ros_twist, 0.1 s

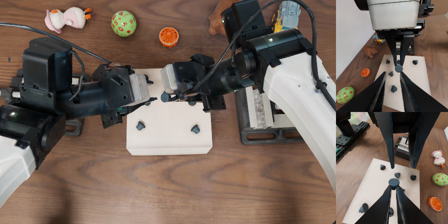R 335 -2 176, -11 78 -62, 96 24 13, 10. L 332 43 204, 31 -83 -46, -95 -25 -18, 28. Camera 151 -2 712, 27 1 -96, 3 -100 -1

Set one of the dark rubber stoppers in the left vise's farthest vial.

right_twist: {linear: {x: 0.000, y: -0.002, z: -0.010}, angular: {x: -0.01, y: 0.01, z: -0.03}}
right_gripper: {position: 0.005}
left_twist: {linear: {x: 0.003, y: 0.000, z: 0.005}, angular: {x: 0.00, y: 0.00, z: 0.00}}
left_gripper: {position: 0.028}
